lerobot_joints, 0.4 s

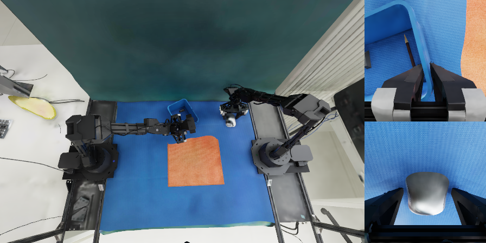R joints -56 10 32 8 57 26, 237 -282 29, -19 1 -98, 1 -100 -1, 68. L joints 13 19 17 26 26 -15, 159 -8 62, 32 -46 -83, -95 -20 -26, 6. Camera -176 3 944, 40 0 -92, -3 -100 -2
{"right_j1.pos": -56.5, "right_j2.pos": 9.7, "right_j3.pos": 32.1, "right_j4.pos": 7.6, "right_j5.pos": 57.3, "right_j6.pos": 26.3, "right_grip.pos": 99, "left_j1.pos": 13.1, "left_j2.pos": 18.5, "left_j3.pos": 17.1, "left_j4.pos": 26.4, "left_j5.pos": 25.6, "left_j6.pos": -15.0, "left_grip.pos": 9}

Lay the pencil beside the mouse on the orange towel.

{"right_j1.pos": -56.4, "right_j2.pos": 7.6, "right_j3.pos": 30.6, "right_j4.pos": 7.2, "right_j5.pos": 62.3, "right_j6.pos": 27.6, "right_grip.pos": 100, "left_j1.pos": 13.1, "left_j2.pos": 18.5, "left_j3.pos": 17.1, "left_j4.pos": 26.4, "left_j5.pos": 25.6, "left_j6.pos": -15.0, "left_grip.pos": 0}
